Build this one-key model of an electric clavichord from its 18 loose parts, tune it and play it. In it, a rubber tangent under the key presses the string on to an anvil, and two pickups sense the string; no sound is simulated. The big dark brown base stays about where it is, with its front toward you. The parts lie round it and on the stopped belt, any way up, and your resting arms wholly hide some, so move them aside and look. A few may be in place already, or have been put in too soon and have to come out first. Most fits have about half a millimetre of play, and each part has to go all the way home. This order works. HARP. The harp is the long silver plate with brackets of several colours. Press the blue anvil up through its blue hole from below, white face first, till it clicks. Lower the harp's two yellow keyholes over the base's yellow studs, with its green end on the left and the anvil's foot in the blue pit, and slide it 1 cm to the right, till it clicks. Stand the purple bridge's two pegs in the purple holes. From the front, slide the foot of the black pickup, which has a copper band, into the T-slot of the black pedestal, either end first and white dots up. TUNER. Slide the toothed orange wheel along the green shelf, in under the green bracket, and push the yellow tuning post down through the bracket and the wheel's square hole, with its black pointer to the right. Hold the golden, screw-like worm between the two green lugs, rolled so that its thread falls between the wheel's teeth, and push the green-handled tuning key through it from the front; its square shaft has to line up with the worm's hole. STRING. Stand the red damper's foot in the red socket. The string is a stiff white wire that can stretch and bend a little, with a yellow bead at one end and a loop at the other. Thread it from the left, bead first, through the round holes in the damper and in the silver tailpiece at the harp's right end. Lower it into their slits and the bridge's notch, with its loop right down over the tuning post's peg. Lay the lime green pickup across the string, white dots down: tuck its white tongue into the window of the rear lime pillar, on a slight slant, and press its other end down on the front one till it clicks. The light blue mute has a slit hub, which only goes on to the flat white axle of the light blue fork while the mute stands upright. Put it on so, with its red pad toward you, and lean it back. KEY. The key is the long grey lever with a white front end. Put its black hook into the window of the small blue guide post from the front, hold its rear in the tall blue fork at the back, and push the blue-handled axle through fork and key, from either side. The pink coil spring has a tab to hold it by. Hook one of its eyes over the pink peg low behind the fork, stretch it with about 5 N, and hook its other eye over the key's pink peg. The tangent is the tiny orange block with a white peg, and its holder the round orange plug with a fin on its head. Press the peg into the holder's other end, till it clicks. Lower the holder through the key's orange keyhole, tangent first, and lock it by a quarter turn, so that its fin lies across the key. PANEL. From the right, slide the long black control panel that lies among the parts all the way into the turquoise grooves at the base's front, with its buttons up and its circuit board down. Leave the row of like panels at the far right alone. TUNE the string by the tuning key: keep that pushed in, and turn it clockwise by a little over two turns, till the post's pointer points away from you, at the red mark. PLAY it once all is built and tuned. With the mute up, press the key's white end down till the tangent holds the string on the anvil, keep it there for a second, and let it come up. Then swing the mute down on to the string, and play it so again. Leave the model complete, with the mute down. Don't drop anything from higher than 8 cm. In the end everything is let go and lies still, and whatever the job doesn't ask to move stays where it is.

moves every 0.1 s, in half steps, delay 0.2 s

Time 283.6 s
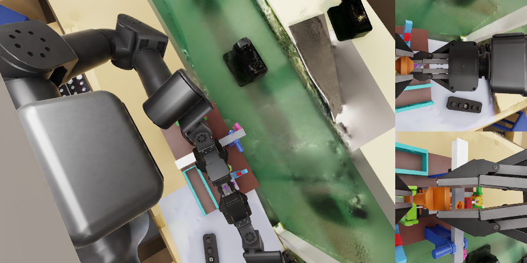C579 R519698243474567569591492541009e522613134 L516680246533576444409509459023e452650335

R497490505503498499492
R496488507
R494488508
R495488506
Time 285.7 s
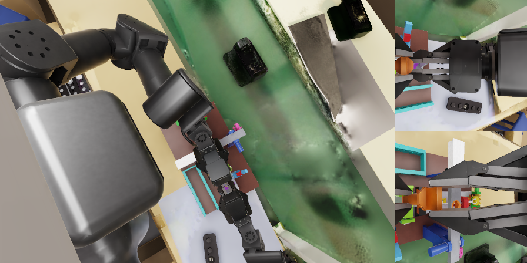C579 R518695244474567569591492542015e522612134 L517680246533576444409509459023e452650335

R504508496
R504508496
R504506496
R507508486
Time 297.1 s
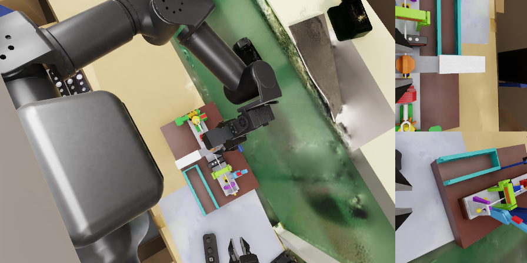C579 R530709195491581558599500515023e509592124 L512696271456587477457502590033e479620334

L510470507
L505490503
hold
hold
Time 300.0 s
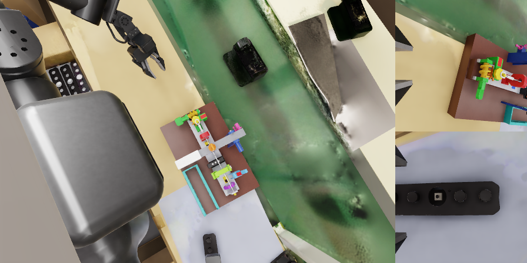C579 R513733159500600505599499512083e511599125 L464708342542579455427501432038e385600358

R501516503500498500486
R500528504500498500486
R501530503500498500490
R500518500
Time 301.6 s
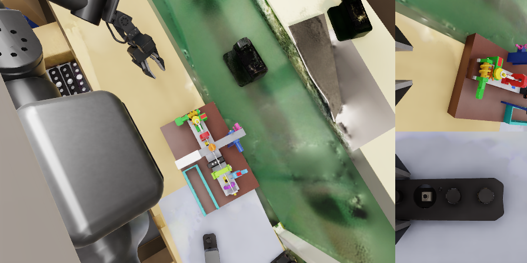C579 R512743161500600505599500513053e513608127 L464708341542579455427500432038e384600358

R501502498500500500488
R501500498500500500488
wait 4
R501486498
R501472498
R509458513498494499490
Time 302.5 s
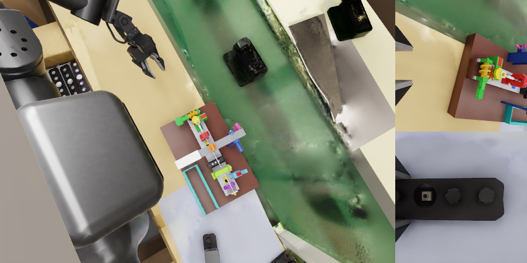C579 R512743161500600505599500513050e513607127 L464708341542579455427500432038e384600358

R521452530498490499490
R539458560499480497490
R552468575499470497490
R552474584499470497490
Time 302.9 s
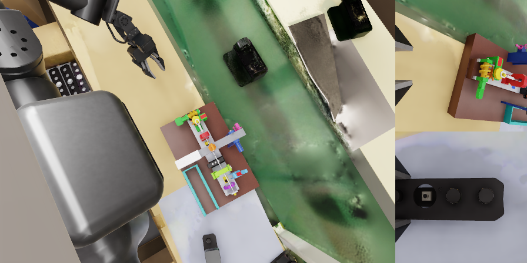C579 R514735163499600502598501519050e513603126 L464708341542579455427500432038e384600358

R548478575499474497490
R538482563501478498490
R530484551501482498490
R521488535501488498490
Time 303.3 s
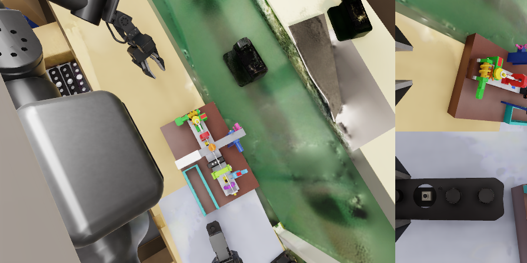C579 R523731176499600500592501538050e515607128 L464708341542579455427500432038e384600358

R514492525501494498490
R509494513
R504496509
R502498505
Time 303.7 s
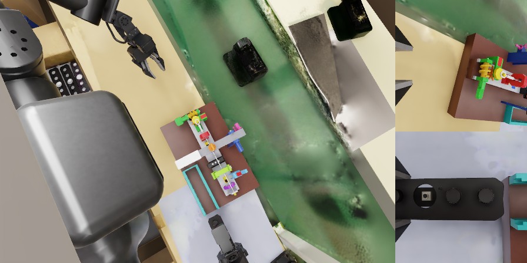C579 R526729182499600499590501545050e517610130 L464708341542579455427500432038e384600358

R502498505
R502498505
R503498504
R503498504
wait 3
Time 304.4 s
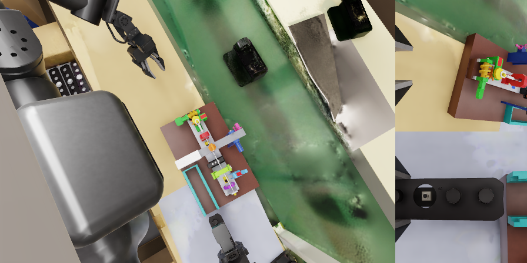C579 R527729183500600500589501545050e517610130 L464708341542579455427500432038e384600358

hold
R497500505
R495500511498498499490
R496500509
R495500511
R493502510
R493500510
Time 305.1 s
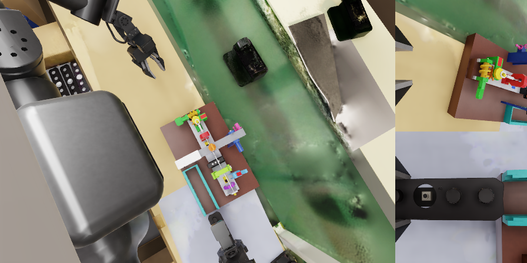C579 R527729184500600499589500546050e518611131 L464708341542579455427500432038e384600358

R496500504
hold
hold
hold
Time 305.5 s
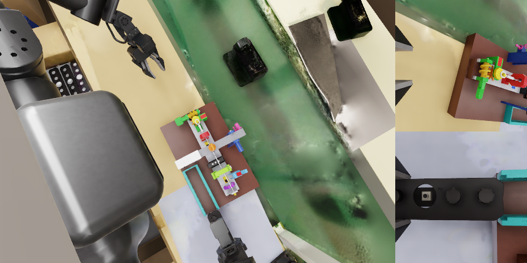C579 R526729186500600499589500546050e518612131 L464708341542579455427500432038e384600358

hold
R496502503
R494504508
R493504510
R492504507
R495506502
R497506501
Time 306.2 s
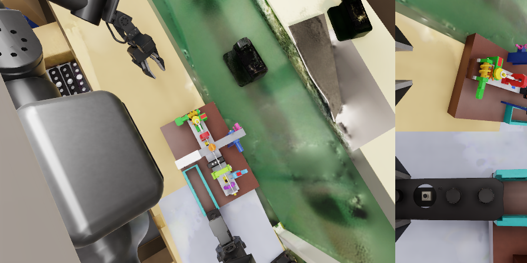C579 R525729187500600499589500546050e518614132 L464708341542579455427500432038e384600358

R497506501
R496504503
R496504503
R496502504
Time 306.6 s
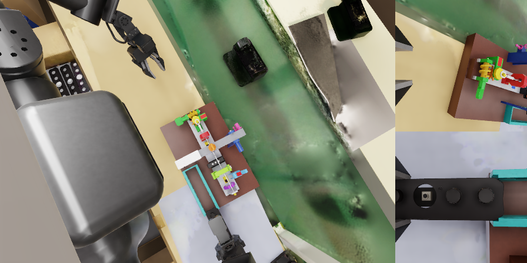C579 R525730188500600499589500546050e519615132 L464708341542579455427500432038e384600358

R494502508
R494502508
R492500512
R492500512
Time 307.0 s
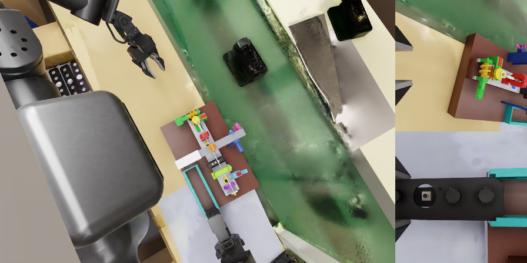C579 R524730189500600499589500546050e519616133 L464708341542579455427500432038e384600358

R492500512
R493500510
R492500512
R492500512
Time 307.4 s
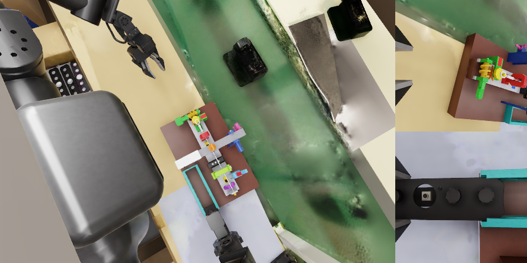C579 R523730191500600499589500546050e520617134 L464708341542579455427500432038e384600358

R492500512
R493500514
R493500514
R494500513
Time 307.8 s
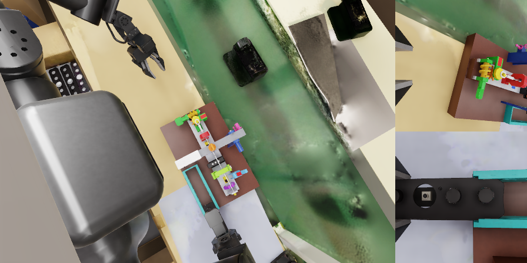C579 R522730193500600499589500546050e520619135 L464708341542579455427500432038e384600358

R494500513
R494500513
R493498514
R492498516
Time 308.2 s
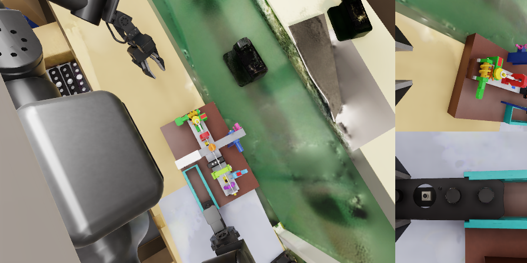C579 R521730195500600499589501546050e520621136 L464708341542579455427500432038e384600358

R495500515
R495500515
R493500514
R493500514
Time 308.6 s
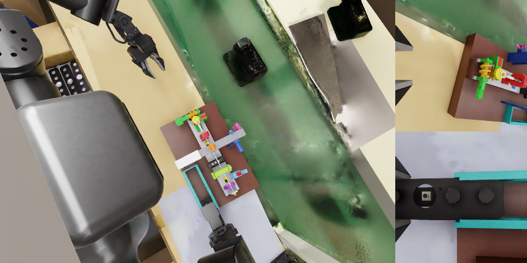C579 R519730198500600499589501546050e521623138 L464708341542579455427500432038e384600358

R494500513
R494500513
R494500513
R496500513
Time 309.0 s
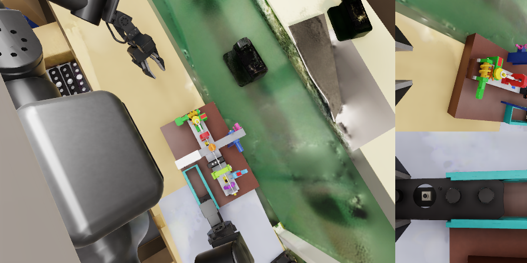C579 R518730200500600499589501546050e521625139 L464708341542579455427500432038e384600358

R493500514
R493500514
R491500518
R500500500500500500490
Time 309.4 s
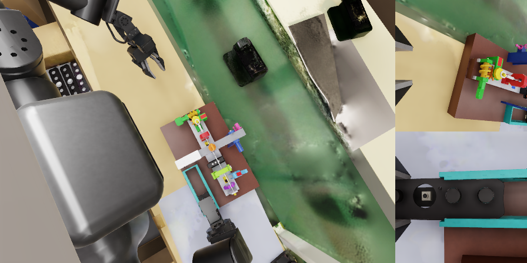C579 R517730202501600498589500545050e522627141 L464708341542579455427500432038e384600358

hold
hold
hold
hold
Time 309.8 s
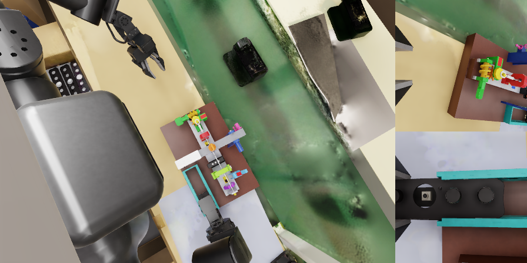C579 R517730202501600498589500545050e522627141 L464708341542579455427500432038e384600358

R501500498498500499514
R502500496498500499507
R510502480500500500508
R518502464
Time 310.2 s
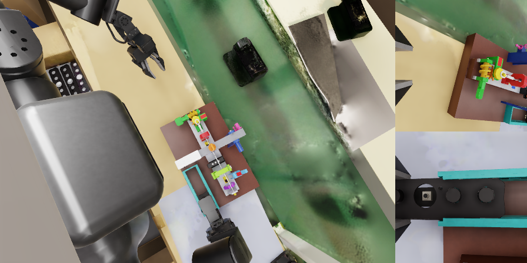C579 R517730202501600498589500545054e522627141 L464708341542579455427500432038e384600358

R527504446
R523504449
R518504460
R514504467
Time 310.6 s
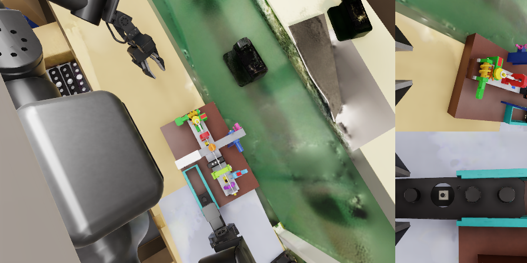C579 R521730196500600499589500546059e521622137 L464708341542579455427500432038e384600358

R512504470
R512502472
R509502478
R508502479
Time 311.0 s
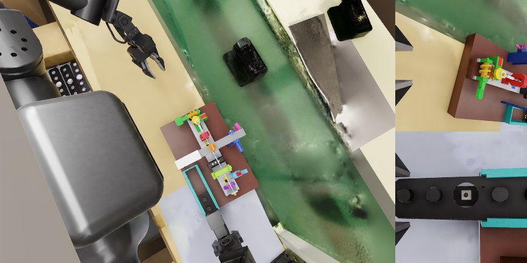C579 R523731190501600499589500545059e520617134 L464708341542579455427500432038e384600358

R507504481
R507504481498500499486
R507502481498500499486
R505502485498502499489
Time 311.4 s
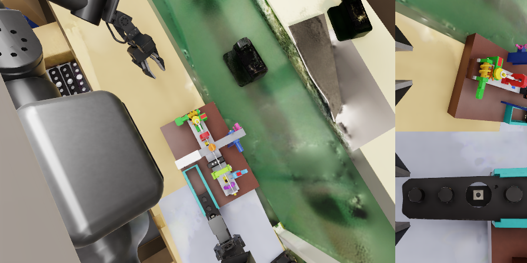C579 R525731187501600498589500545057e519615133 L464708341542579455427500432038e384600358

R504502491498502499476
R500502496500500500478
R502502496500500500485
R503502495
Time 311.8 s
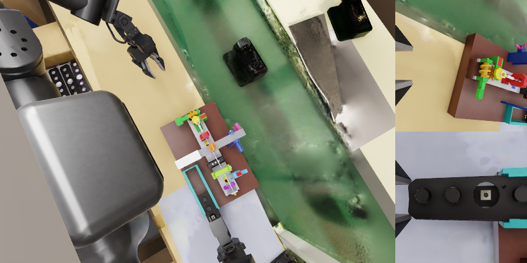C579 R526731186501600498589500545034e518614132 L464708341542579455427500432038e384600358

R502502496
hold
hold
hold
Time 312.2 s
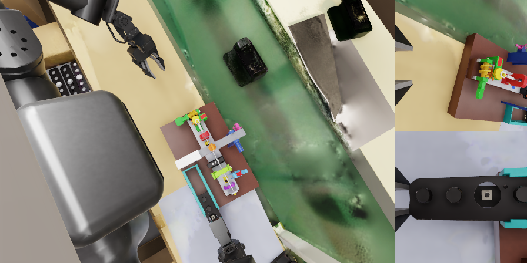C579 R526731185501600498589500545025e518614132 L464708341542579455427500432038e384600358

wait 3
R497500505
R495500511
R493498514
R492498516
R492498516
R491498518
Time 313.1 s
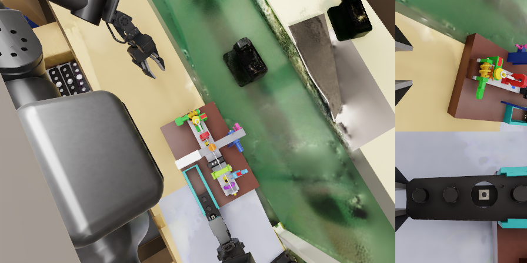C579 R525731186501600497589500545025e519615133 L464708341542579455427500432038e384600358

R487498522
R500500500500500500500
hold
hold
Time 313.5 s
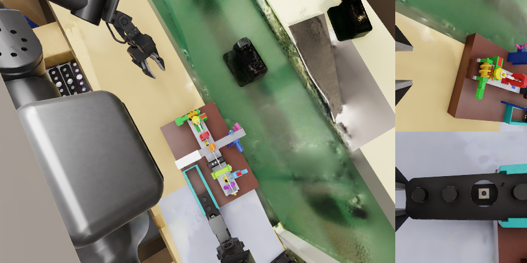C579 R525731186502600496590500544025e519616133 L464708341542579455427500432038e384600358

hold
hold
R502500496
R505500489
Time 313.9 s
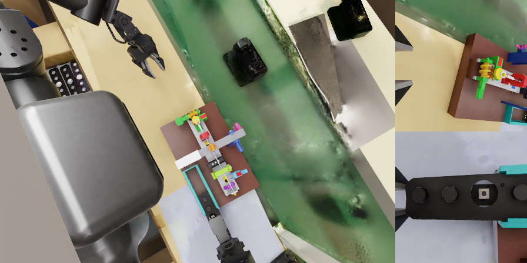C579 R525731186502600496590500544025e519616133 L464708341542579455427500432038e384600358

R509490482
R510478480
R508464484
R511454487
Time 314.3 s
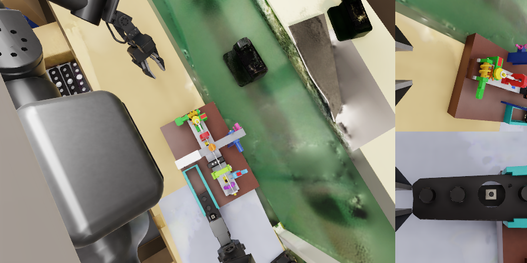C579 R526730184501600496590500544025e518613132 L464708341542579455427500432038e384600358

R508470493
R504488500
hold
hold
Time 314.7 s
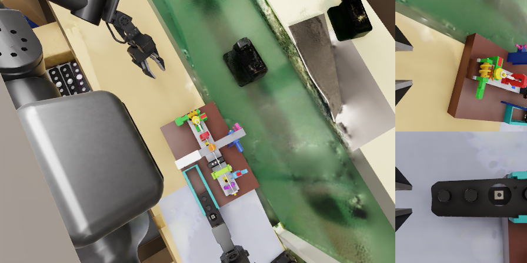C579 R527724182502600496590500544025e517608129 L464708341542579455427500432038e384600358

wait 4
R497510505
R495520511
R494524513
R493520505
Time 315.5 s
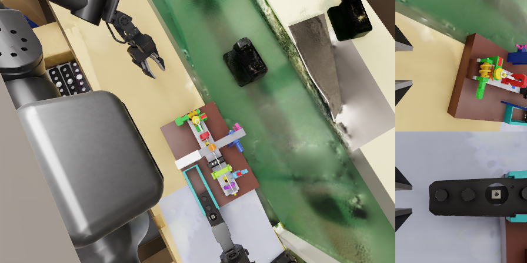C579 R527725183502600497590500544025e517609130 L464708341542579455427500432038e384600358

R494516504
R492516503
R492516503
R492516503
